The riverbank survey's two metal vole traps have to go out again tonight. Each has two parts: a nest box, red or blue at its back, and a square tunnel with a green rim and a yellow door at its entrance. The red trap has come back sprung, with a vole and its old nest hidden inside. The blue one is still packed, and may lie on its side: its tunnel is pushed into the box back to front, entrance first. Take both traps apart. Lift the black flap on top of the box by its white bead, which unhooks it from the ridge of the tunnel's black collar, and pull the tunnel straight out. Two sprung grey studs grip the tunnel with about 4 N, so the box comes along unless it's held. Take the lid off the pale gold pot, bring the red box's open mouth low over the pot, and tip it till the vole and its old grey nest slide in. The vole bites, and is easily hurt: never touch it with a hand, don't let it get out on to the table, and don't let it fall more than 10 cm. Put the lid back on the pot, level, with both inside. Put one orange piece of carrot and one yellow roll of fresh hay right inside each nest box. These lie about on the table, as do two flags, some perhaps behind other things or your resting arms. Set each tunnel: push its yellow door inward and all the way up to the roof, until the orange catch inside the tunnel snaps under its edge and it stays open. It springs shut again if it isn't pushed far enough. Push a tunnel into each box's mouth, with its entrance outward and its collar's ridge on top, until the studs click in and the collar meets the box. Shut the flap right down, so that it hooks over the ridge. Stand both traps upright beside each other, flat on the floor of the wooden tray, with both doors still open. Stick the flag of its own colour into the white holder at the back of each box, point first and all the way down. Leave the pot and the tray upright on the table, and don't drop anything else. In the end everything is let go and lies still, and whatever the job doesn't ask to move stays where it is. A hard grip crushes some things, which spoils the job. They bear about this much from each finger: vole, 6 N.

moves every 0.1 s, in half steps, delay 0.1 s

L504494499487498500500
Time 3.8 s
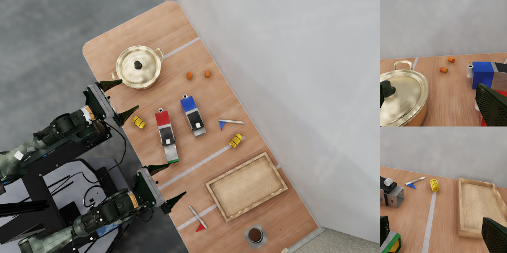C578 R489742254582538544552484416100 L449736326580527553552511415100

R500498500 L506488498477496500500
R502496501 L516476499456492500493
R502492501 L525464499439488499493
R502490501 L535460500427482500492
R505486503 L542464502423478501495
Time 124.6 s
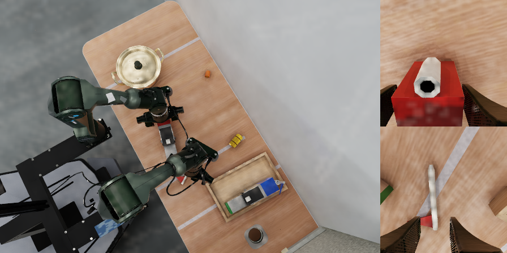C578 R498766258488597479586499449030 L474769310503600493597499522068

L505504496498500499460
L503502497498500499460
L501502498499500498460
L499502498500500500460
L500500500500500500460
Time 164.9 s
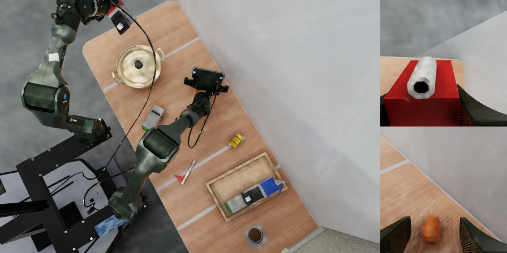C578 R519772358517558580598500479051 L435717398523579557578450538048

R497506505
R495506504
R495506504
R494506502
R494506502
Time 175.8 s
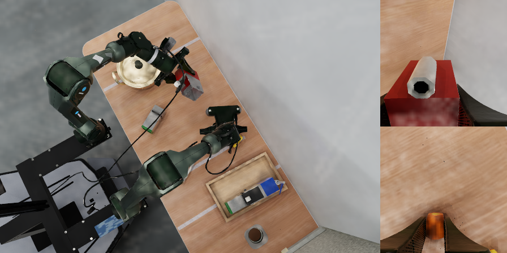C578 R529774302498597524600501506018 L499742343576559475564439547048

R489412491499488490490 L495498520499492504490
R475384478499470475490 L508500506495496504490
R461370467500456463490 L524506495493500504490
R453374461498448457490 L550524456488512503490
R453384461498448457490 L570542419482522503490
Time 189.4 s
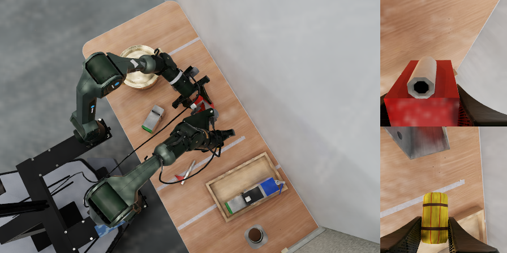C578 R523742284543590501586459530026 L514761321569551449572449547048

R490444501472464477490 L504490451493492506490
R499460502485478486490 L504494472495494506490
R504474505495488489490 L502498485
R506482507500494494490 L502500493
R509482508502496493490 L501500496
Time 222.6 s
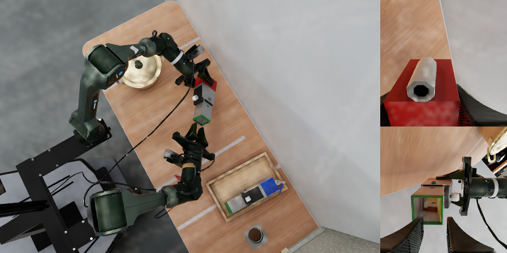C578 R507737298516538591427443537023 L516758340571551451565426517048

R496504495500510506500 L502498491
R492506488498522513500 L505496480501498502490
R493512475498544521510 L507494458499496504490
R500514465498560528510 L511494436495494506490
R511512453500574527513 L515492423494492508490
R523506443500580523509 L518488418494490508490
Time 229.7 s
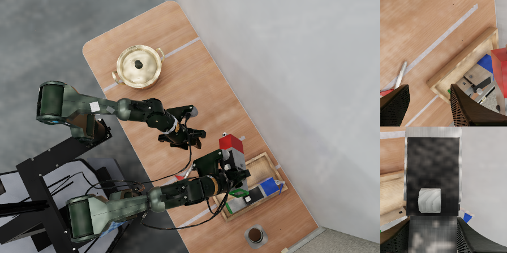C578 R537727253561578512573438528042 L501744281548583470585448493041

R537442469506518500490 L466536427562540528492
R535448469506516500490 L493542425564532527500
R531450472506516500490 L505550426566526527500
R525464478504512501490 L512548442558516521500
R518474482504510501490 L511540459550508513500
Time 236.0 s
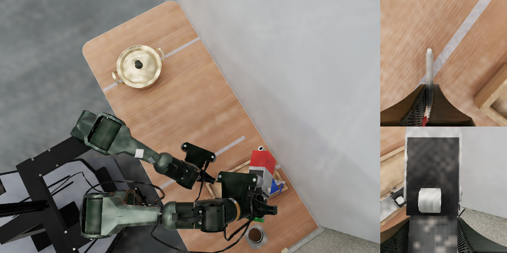C578 R547710236559580508580443484042 L504765264510599508592494461007

R454534443546558530490 L560408462447474488494
R442550452545560533490 L562406461447472488494
R431564457544560535490 L563402459444472487494
R416578470540560538490 L565398458442472488494
R406584479538560539490 L567400458440470488494
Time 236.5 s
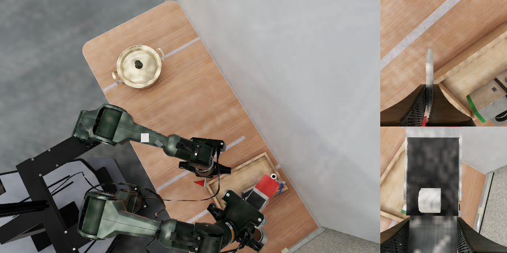C578 R537718224545588511572471436042 L516753260515596477598482488007

R398594499536558539490 L573394456436468489494
R393600512536556539490 L575392455434466488494
R398598536535546536490 L578384452430464489494
R404594551534538530490 L580380452428462488494
R433574570534522517490 L585376455427462486494
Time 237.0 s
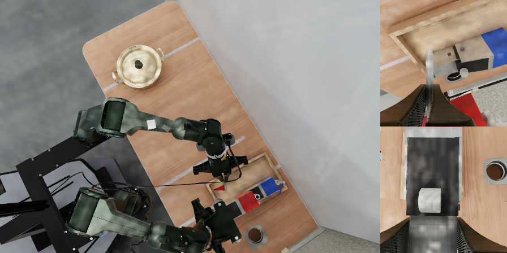C578 R516737225526595519543506410042 L529739254528579446596481522007

R454556580533510505490 L583374457427460486494
R482532574527500494490 L569388465440468488494
R496514564520494490490 L554402472451474489494
R500506542512492492490 L532426480470484490494
R495504526505490496490 L518442482483492490494
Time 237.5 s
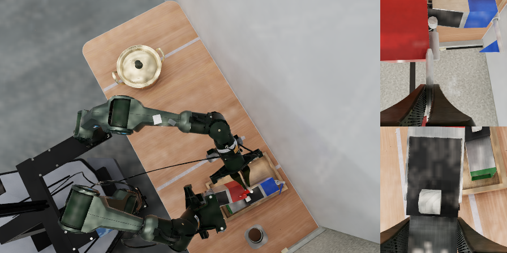C578 R511745237527590534533525409042 L543725250546554429586492550007

R487506520502488499490 L508452483491498490494
R486506517501488502490 L501458481493502492494
R486506515501490502490 L500458479493502492494
R487506512502492501490 L501458481493502492494
R488506510502494501490 L499464484496502493494
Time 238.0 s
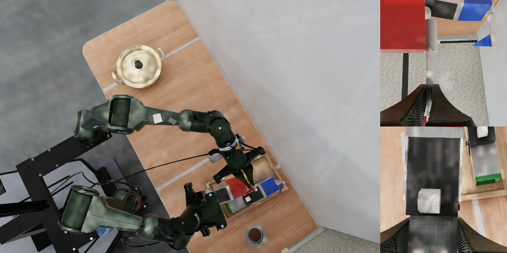C578 R511745238528589536536525410042 L545723250549550429584493554007

R492504509 L498474486496502495494
R495502504 L498484492
L497488497
L498490501
L498492501
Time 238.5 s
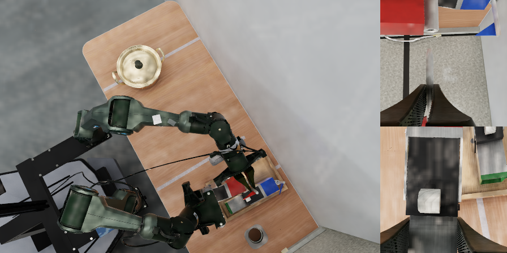C578 R510746239527589537538526411042 L545720248550548428584493553007

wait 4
L501510504501498502494
L502518508
L501526510500498506494
L501532512500496506494
L503528512500496506494
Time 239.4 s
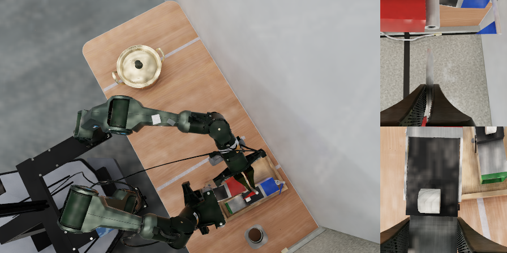C578 R509746240526589537538526411042 L545720248550547427584493553007

L503524510
L503526512
L503534512
L502538514
L503538516
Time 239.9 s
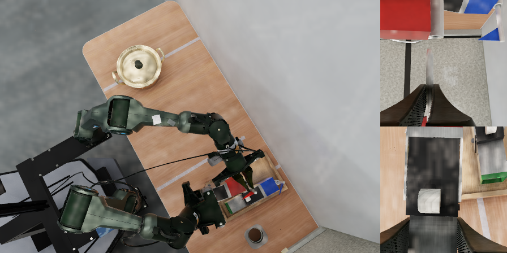C578 R509746240526589537538526411042 L544722248549548427584495553007

L504532513
L504522513
L503518512
L503518512
L505518511
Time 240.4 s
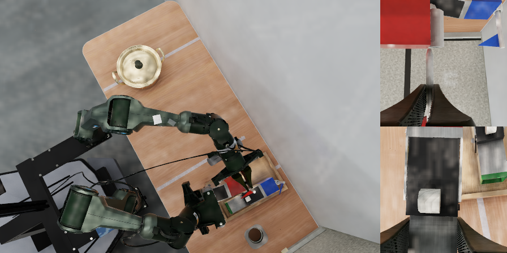C578 R509746240526589537538526411042 L544725248549548427584495553007

L505516511
L503514510
L502514506
L501512504
L500506500
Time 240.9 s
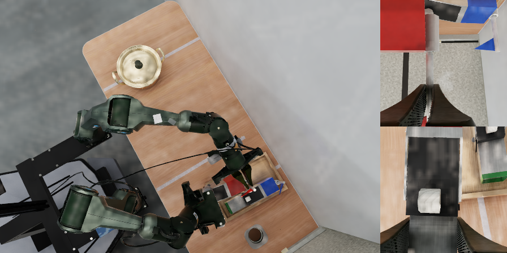C578 R509746240526589537538526411042 L544726250550548428584495555007

L499504498
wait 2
L498510501
L497518503
L495524504
L495526504
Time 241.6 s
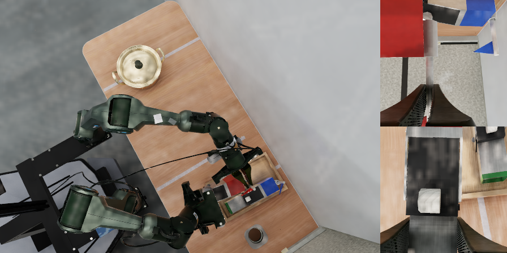C578 R509746240526589537538526411042 L545728250550548428583495555007

L495524506
L497524505
L497516503
L498508501
L500500500500500500530
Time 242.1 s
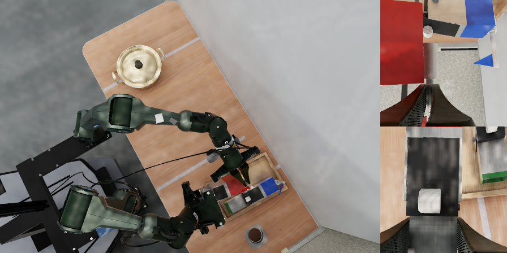C578 R509746240526589537538526411042 L544733251550549428583495555007

L499498498500500500530
L499498498500500500521
hold
hold
hold
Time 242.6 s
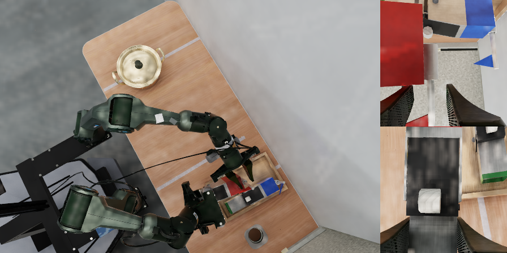C578 R509746240526589537538526411042 L544733251550549428583495555035

hold
L490490515
L483482528
L478476531
L482476524
L480480518
L481484514
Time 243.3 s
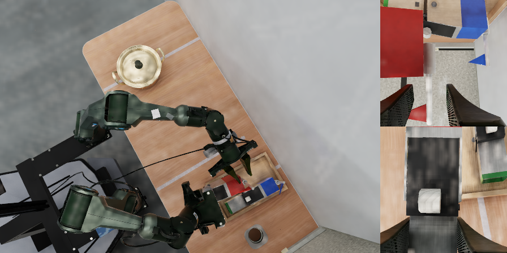C578 R509746240526589537538526411042 L542731256551548429582496556035

L481484514
L484484515
L483484513
L483486513
L483486513
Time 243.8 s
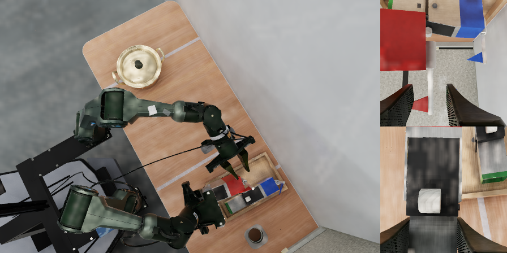C578 R509746240526589537538526411042 L540728259551548429583496556035

L484488509
L487492506
L490494501
L492494500
L492494500
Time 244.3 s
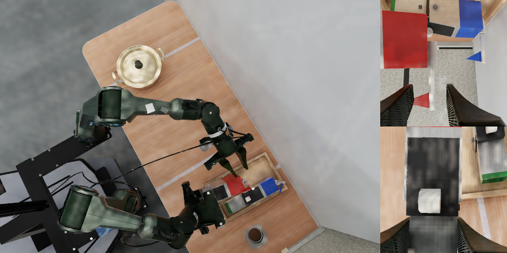C578 R509746240526589537538526411042 L539728260551548429583496556035

L494494500
L494494500
L496496499
hold
hold
hold
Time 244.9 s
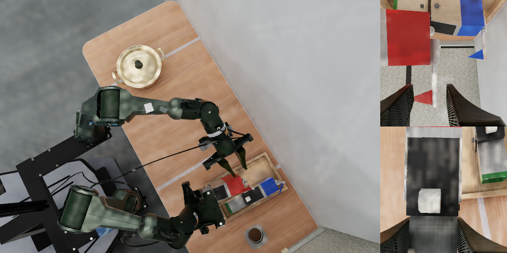C578 R509746240526589537538526411042 L538727260550548428583495555035

hold
R517498510499500496490 L511484509495500497500
R535496519500500494490 L522464519490498495500
R553508532493496492490 L523436520487492491500
R562522542487496491490 L517418516484484488500
R563530546483494490490 L509412508484482488500
R564536533479496492490 L496424501489484491500
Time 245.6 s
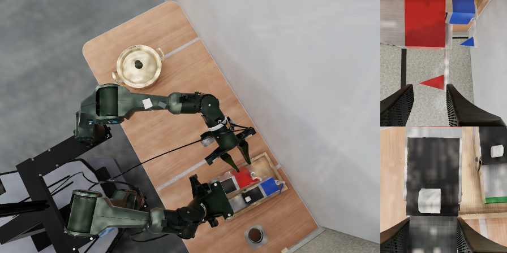C578 R518747246530589535542520411042 L540718264554542428581494558035

R562538521480496489490 L487448498493490496500
R558536512483498490490 L482470495494494502500
R550530508485498490490 L483480492495496504500
R543524506487498491490 L487484491
R528514502490498495490 L493490492
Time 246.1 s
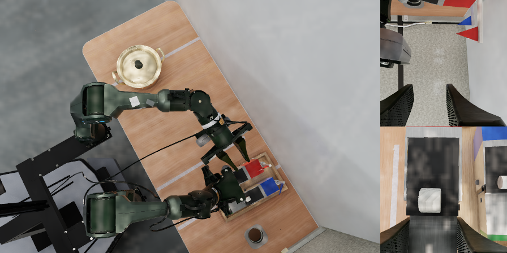C578 R529754251534590526546508411042 L537708264559538429578494562035

R524512497493500496490 L493496492501500502500
R521512494493500498490 L493502492501502502500
R523514493493500498490 L493502492501504502500
R521512494494500495490 L493502492
R521512494494500495490 L493504490501504502500
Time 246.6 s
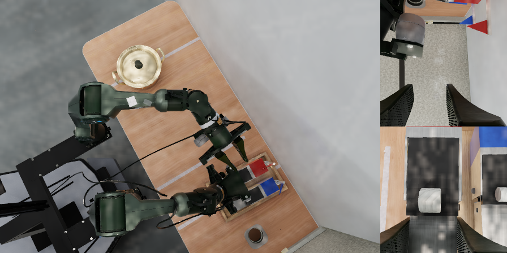C578 R533756251535591523546504411042 L535708264559539429578494562035

R521512492494500495490 L493504490501506504500
R519510492 L493502490501506504500
R513506494 L495500491
R511504495 L500496494
R507502496 L503494495
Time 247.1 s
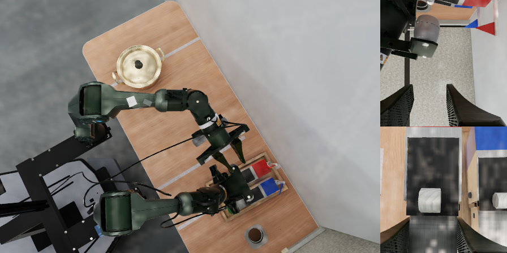C578 R535758250536591522545503411042 L534709263556541428580494559035

R507502496 L503494495
R507502494 L503494495
R507502494 L503496495
R505502496 L503498495
L503500495
hold
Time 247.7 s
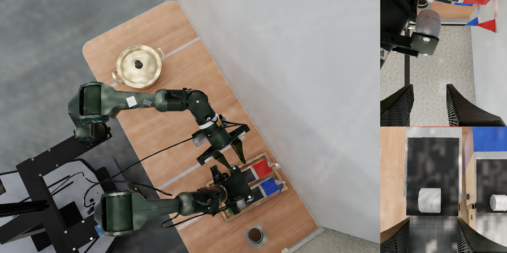C578 R536758250537590521546502411042 L534708263556540428580494559035

L502504499
L502504499
hold
hold
hold
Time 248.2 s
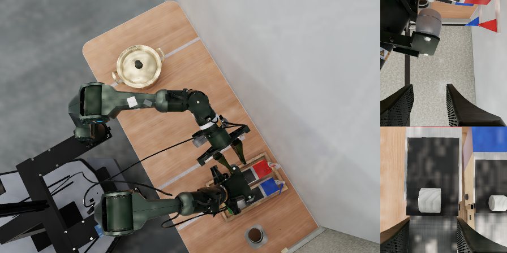C578 R536758250537590520546501411042 L534708262556540427580495559035

hold
R501514504
R504528505
R501526504
R497518503
R492512502
R492520502
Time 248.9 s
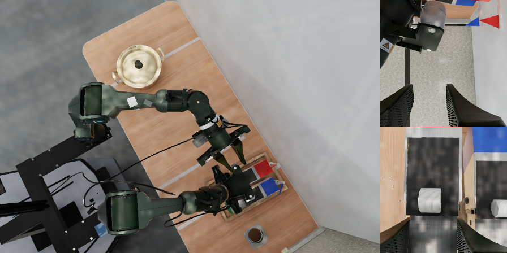C578 R538761250538590520546500411042 L534708262556540427580495559035

R492528500
R490532501
R488524501
R490522501
R492522500
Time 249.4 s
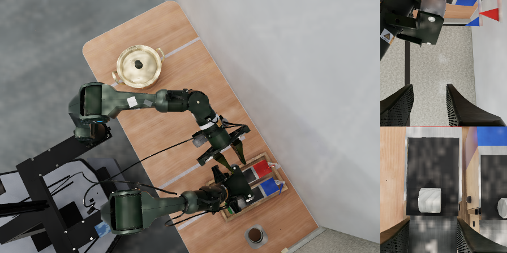C578 R538764250538590520546500411042 L534708262556540427580495559035

R492524500
R490526501
R489524499
R489516499
R489512499
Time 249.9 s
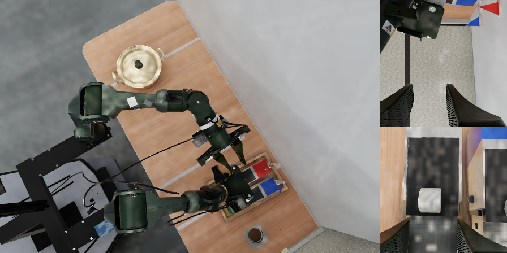C578 R538767250539590520546500411042 L534708262556540427580495559035

R489508499
R489508499
R489508499499502504514
R487508500499502504512
R489508499499500504510
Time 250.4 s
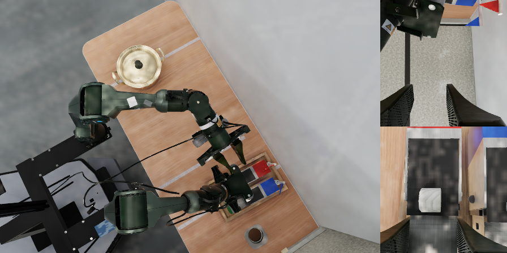C578 R538768250539590520546500411048 L534708262556540427580495559035

R487508500
R487510500
R487510500
R488508501
R490506501
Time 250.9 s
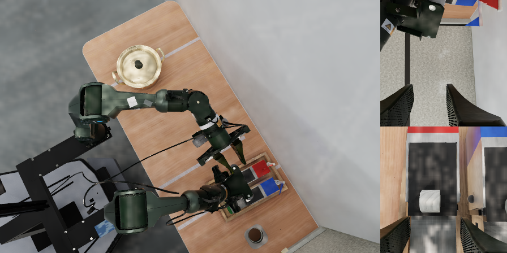C578 R538768250539590520545500411053 L534708262556540427580495559035

R494504500
hold
hold
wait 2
R500490500 L503500518500496500500
R498480499 L506500534498492501500
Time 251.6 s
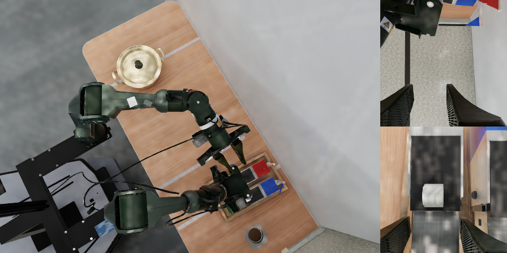C578 R537768250537591520546501411053 L534708262556540427580495559035

R495462497502500499508 L510500562498486501500
R497446497501500498508 L512502584498480501500
R501450498 L507502575500482500500
R505448494 L503500576501482502500
R504446493 L501496581500480500500
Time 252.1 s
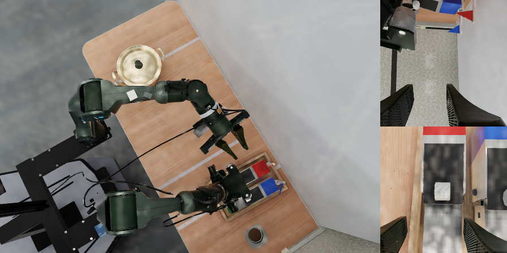C578 R534762251536591521547502412060 L536709274562540433575496566035

R504448493 L498496578500482500500
R504444493 L496500587500480500500
R502442493 L494500587500480500500
R502444491 L493498583500480500500
R502444491 L490496574500482500500
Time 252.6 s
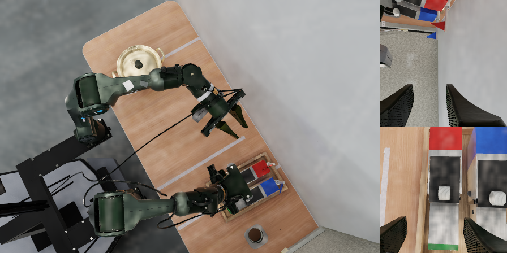C578 R533753250536591521547502412060 L537709289570541441566497575035

R499446490 L489496562500486500500
R499448490 L490496551500488500500
R500456492 L489498541500490500500
R502462491 L491498534500492500500
R502468493 L491498528500494500500
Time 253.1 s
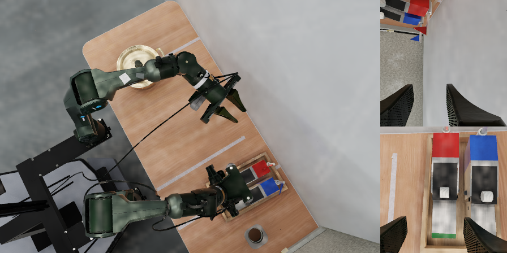C578 R531744249536591521548502412060 L536708300575541447559497581035

R504470493 L490498524500494500500
R504470493 L490498524502494499500
R504470493 L490498524502494499500
R504470493 L490498524
R504476493 L490500517
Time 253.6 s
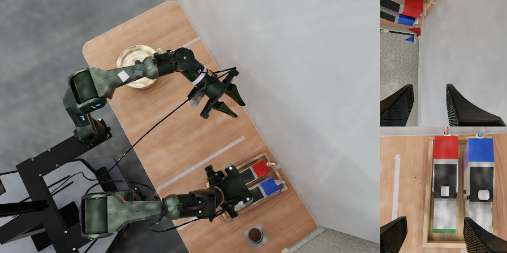C578 R530741249535591521548502412060 L536708304576541450556497583035

R507482494 L491500511
R509486495 L492500507
R509488495 L493500506
R509488495 L493500506
R509488495 L493500504
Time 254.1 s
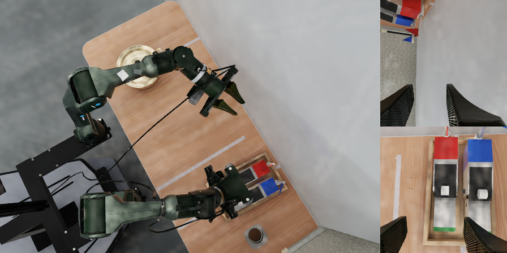C578 R530739249536591521547502412060 L536708306577541451555497583035

R507490496 L494500502
R505492496
R504496499
hold
hold
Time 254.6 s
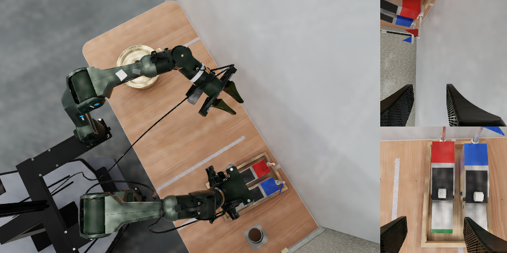C578 R531738248537590521547501412060 L535708306577541451555497584035

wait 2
R493506490501500498505
R486510479503500495505
R474520460505500490515
R467526451509498487513
R467528449508498485517
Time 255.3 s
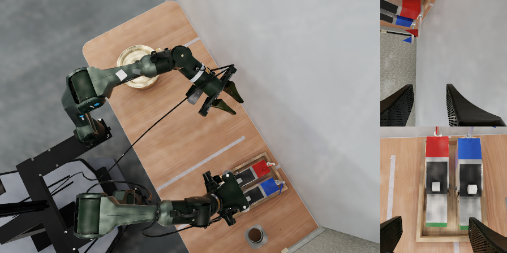C578 R528739243540589522546501411073 L535708306577541451555497584035

R471524456508498485511
R478518467506498486505
R482514474505498488510
R485514477504500491510
R486512481504500493505
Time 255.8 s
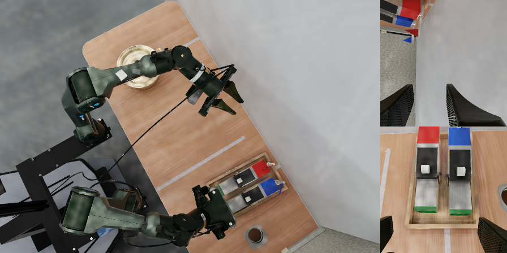C578 R523743234547584526546501411093 L535708306577541451555497584035

R487512485504500493500
R490510488503500495500
R493508496
R493508496503500497500
R490510493
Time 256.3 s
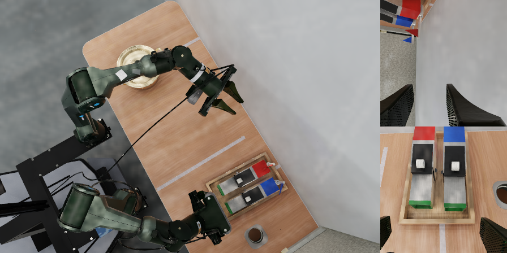C578 R521744231551582527546500411096 L535708306577541451555497584035

R489512491505500496500
R491510496
R493508504
R494506508
R494506508
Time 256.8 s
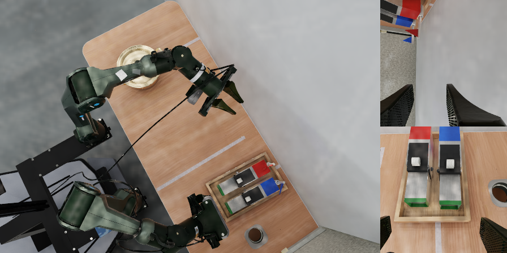C578 R521745228553580527546500411096 L535708306577541451555497584035

R494506508
R494506508
R496506507
R497502505
hold
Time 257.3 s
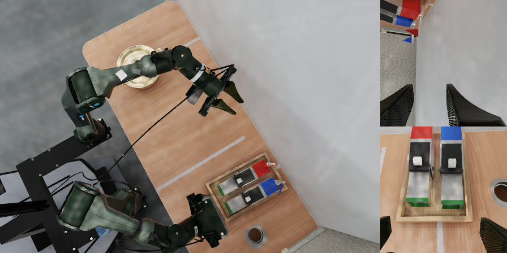C578 R520745229553580528546501411096 L535708306577541451555497584035

hold
hold
hold
hold
hold
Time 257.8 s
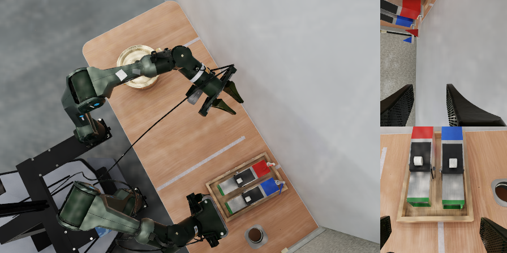C578 R520745229553580528546501411096 L535708306577541451555497584035

hold
hold
hold
hold
hold
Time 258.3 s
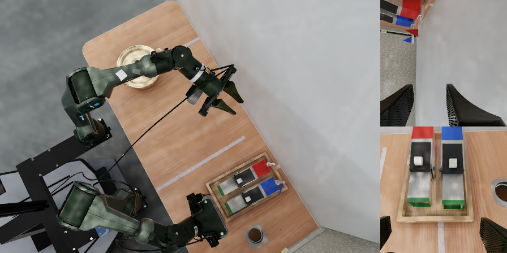C578 R520745229553580528546501411096 L535708306577541451555497584035

hold
hold
hold
hold
hold
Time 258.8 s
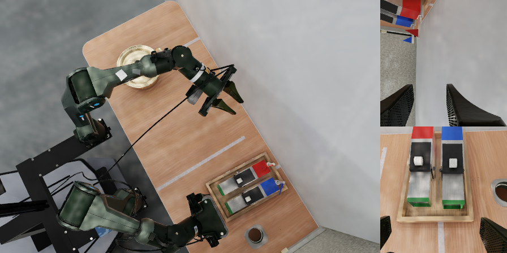C578 R520745229553580528546501411096 L535708306577541451555497584035

done
